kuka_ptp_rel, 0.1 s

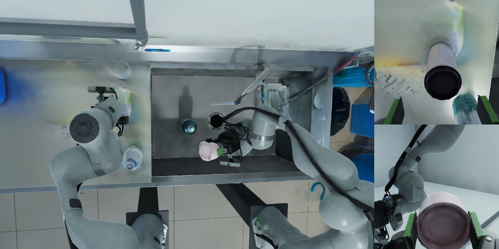R joints -11 48 28 -119 93 66 101, 422 75 650, -19 69 70, 0 -71 70, 61. L joints 0 5 14 -123 -2 128 16, 535 438 554, 1 0 -100, 0 -100 0, 88. Camera 598 285 1506, -9 -14 -99, 0 -99 14

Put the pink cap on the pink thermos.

R: PTP_REL {A1 0.12, A2 -0.09, A3 -0.09, A4 -0.08, A5 -0.23, A6 0.09, A7 -0.15}
R: GRIP(20.6)
L: PTP_REL {A1 -0.11, A2 -0.26, A3 -0.34, A4 -0.42, A5 -0.67, A6 -0.55, A7 -1.29}
L: GRIP(87.6)
